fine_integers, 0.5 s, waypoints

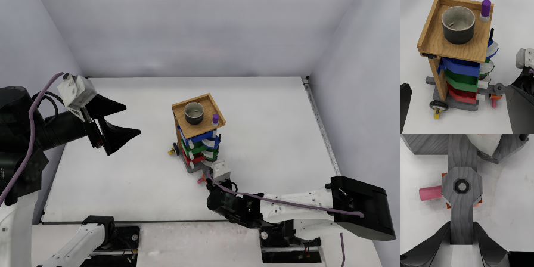R 171 -50 56, 81 33 -48, 38 -92 0, 16. L 193 163 431, 53 -84 -16, -85 -53 -1, 78. Camera -109 9 852, 53 -2 -85, -2 -100 1
17086,-4980,5647,-25015,-4970,-14750,1592,19332,16307,43135,17556,-9844,15033,7808

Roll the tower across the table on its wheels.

15654,-6029,5305,-25237,-5212,-14752,0,19327,16304,43134,17564,-9832,15062,7756
